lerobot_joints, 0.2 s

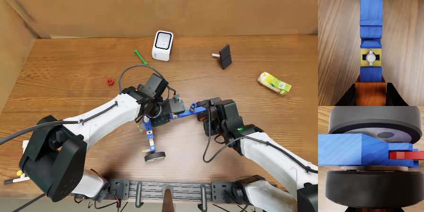R joints 18 76 26 -11 -2 5, 268 -163 46, 47 18 -87, 26 -96 -6, 23. L joints -33 98 59 -34 15 39, 271 15 81, 9 -39 -92, -97 -25 1, 27. Camera 42 6 748, 38 5 -92, 2 -100 -5
{"right_j1.pos": 17.6, "right_j2.pos": 76.2, "right_j3.pos": 25.6, "right_j4.pos": -11.3, "right_j5.pos": -2.1, "right_j6.pos": 4.9, "right_grip.pos": 22, "left_j1.pos": -33.2, "left_j2.pos": 98.2, "left_j3.pos": 59.5, "left_j4.pos": -34.3, "left_j5.pos": 15.2, "left_j6.pos": 39.2, "left_grip.pos": 27}

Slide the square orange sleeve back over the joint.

{"right_j1.pos": 18.6, "right_j2.pos": 76.5, "right_j3.pos": 25.6, "right_j4.pos": -10.8, "right_j5.pos": -5.7, "right_j6.pos": 3.4, "right_grip.pos": 16, "left_j1.pos": -34.0, "left_j2.pos": 97.9, "left_j3.pos": 60.6, "left_j4.pos": -33.8, "left_j5.pos": 17.2, "left_j6.pos": 39.2, "left_grip.pos": 6}
